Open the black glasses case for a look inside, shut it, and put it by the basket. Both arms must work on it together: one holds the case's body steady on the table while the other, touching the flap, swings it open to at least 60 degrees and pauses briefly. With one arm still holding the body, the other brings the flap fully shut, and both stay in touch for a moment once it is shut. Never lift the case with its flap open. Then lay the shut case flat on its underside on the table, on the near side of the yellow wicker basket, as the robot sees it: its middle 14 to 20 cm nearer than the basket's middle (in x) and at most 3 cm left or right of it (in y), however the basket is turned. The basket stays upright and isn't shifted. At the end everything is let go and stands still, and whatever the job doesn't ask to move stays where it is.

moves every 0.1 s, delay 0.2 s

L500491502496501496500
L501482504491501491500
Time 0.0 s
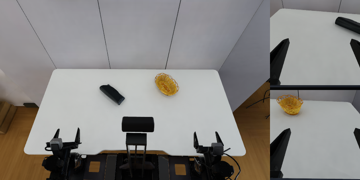C556 R586690318503502600600496497098 L419693324496504600600495504097

L504466514484501485500
L504455524478500481500
L506452540475497480500
L513455550474498482500
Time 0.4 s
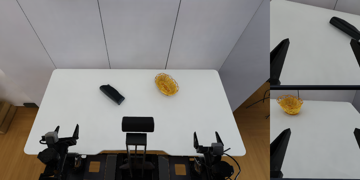C556 R586690318503502600600496497098 L420681328499523597597476507097

L522468559474498485500
L522476564475495487500
L527493565476494490500
L529501566478493492500
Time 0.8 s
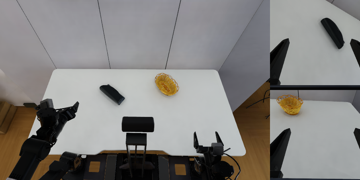C556 R586690318503502600600496497098 L426666348504554584588458523097

L533516562479493495500
L534524560481492496500
L536536553482492498500
L537542549483492500500
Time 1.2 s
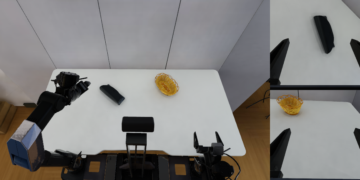C556 R586690318503502600600496497098 L439669372502575566579458545097

L537550541484492501500
L535554537486492502500
L532558529487493503500
L530559524488493503500
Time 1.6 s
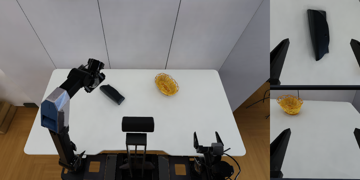C556 R586690318503502600600496497098 L451684387496586552572467561097

L522545515491495503500
L516531510494497503500
L508518505497498502500
L504513503
